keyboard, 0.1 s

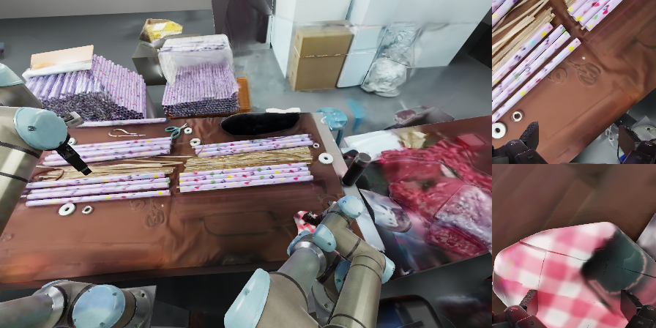R 291 933 349, -14 98 11, 78 18 -60, 88. L -540 531 412, 0 100 0, 79 0 -62, 87. Camera 955, -1 79 62, 100 1 0

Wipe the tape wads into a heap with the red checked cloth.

-
